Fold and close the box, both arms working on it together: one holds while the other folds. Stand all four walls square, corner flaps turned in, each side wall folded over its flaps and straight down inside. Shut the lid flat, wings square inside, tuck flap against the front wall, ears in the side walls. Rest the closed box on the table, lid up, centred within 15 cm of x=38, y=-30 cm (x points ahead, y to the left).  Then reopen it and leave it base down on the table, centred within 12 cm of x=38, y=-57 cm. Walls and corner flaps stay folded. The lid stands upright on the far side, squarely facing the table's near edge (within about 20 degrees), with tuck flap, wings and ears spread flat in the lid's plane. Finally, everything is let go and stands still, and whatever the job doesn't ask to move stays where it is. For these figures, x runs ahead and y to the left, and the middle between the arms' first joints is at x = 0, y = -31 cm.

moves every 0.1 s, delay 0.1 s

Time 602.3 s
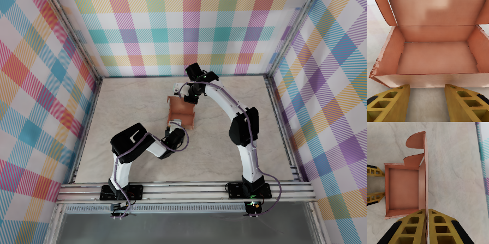C559 R501698403463588529513474596001 L489737382512550586599502486046

R497503489508501498500
R497503491507501499500
R499502497506502499500
R499502498506502499500
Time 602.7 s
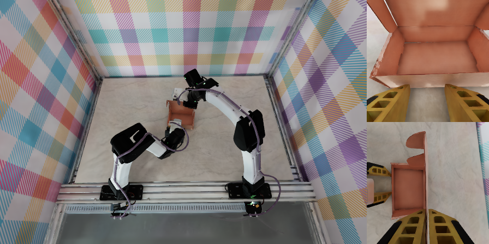C559 R500699397463587533511469594001 L489736382512550586599502486046

R499502498506502499500
R498502496507502499500
R498500496508502499500
R499495498509503500500
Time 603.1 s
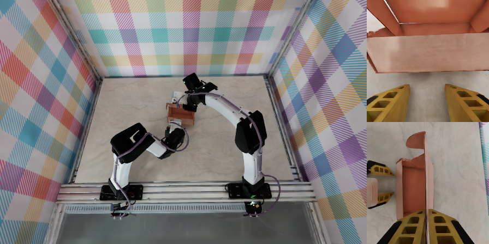C559 R500702395464587534510468594001 L489736382512550586599501486046

R500490502508503501500
R500486506508503501500
R500486507507503501500
R500486506507503502500
